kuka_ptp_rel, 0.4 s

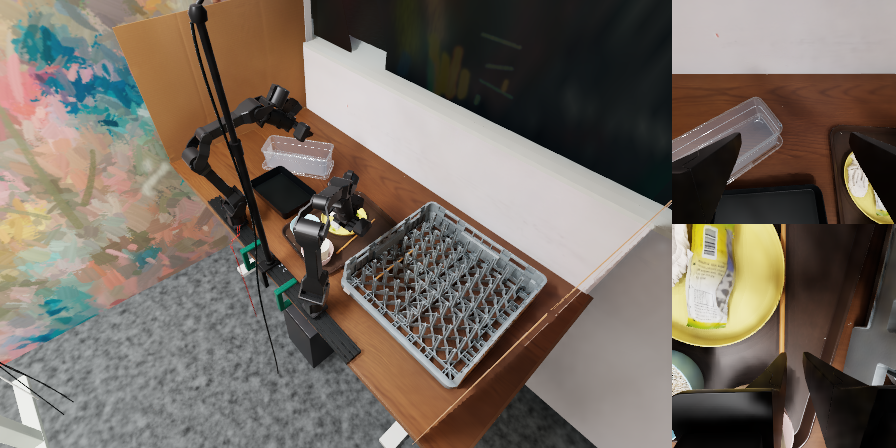R joints 30 89 61 -52 6 20, 269 -113 106, 20 0 -98, 16 -99 3, 13. L joints -1 69 75 -46 1 -1, 347 240 320, 78 -2 -63, -2 -100 1, 86. Camera -325 -743 1100, 43 51 -75, 76 -65 0

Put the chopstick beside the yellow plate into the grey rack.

R: PTP_REL {A1 1.81, A2 1.08, A3 -1.31, A4 2.53, A5 0.81, A6 2.08}
R: GRIP(12.9)
